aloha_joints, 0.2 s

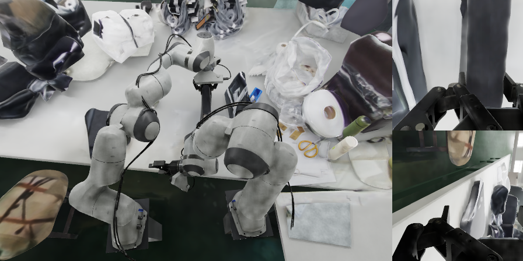R joints 50 5 10 -159 158 128 -86, 196 158 128, 17 91 -38, 8 38 92, 87. L joints -24 47 -21 -57 10 99 -38, 585 -155 233, -12 -3 -99, 8 100 -4, 49. Camera -182 -46 1159, 49 -3 -87, -9 -100 -2
[-0.423, 0.824, -0.375, -1.003, 0.169, 1.731, -0.667, 0.56, 0.867, 0.092, 0.170, -2.775, 2.751, 2.240, -1.496, 1.00]

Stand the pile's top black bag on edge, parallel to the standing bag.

[-0.410, 0.815, -0.373, -1.081, 0.166, 1.815, -0.690, 0.11, 0.867, 0.092, 0.170, -2.775, 2.751, 2.240, -1.496, 1.00]
